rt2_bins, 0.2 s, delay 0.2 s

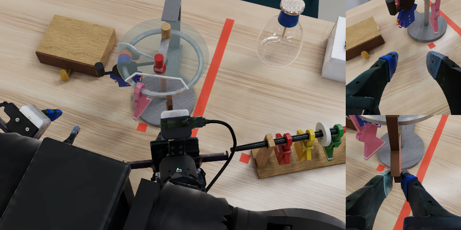R 251 24 116, 78 35 -51, 41 -91 -1, 8. L 199 191 147, 87 -31 -38, -39 -91 -16, 36. Camera -49 -77 800, 43 14 -89, 31 -95 0

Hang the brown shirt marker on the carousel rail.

0 128 128 129 128 129 129 255 128 133 125 117 137 140 148
